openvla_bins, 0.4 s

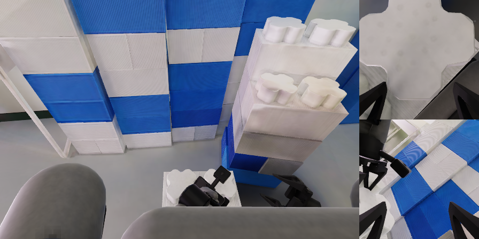R 280 208 549, -88 -44 16, 41 -89 -20, 73. L 120 280 656, 36 33 87, 71 50 -49, 79. Base. Camera 1013, 0 -70 -72

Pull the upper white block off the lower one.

128 128 128 128 128 128 205 132 131 135 129 129 127 226 128 128 128
